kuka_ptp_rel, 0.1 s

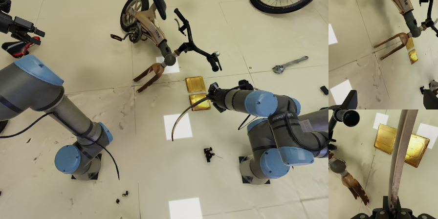R joints 3 -46 -132 -73 56 147, 270 -175 308, 55 26 -80, -69 -39 -61, 8. L joints -42 -100 -66 -137 59 67, 479 577 438, 10 -70 -71, -19 -71 68, 88. Camera -142 8 1001, 44 2 -90, 2 -100 -2

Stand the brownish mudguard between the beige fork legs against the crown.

R: PTP_REL {A1 1.44, A2 -0.54, A3 -0.13, A4 -0.28, A5 -1.68, A6 1.84}
R: GRIP(0.0)
